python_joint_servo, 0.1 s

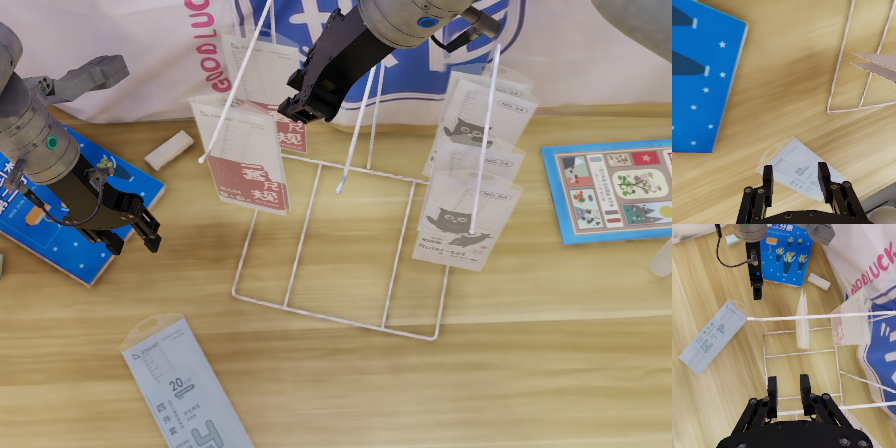R joints 114 17 -104 -73 81 53 41, 476 85 368, 7 49 -87, 98 -21 -4, 21. L joints -98 33 142 -54 -123 68 -26, 447 281 108, -21 -34 -92, -4 -93 36, 43. Camera 139 42 884, 40 2 -92, 4 -100 0
right.servo_j([1.982, 0.292, -1.820, -1.273, 1.415, 0.927, 0.724])
right.gripper.move(0.021)
left.servo_j([-1.710, 0.582, 2.484, -0.947, -2.154, 1.190, -0.450])
left.gripper.move(0.043)

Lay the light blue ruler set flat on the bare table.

finish()
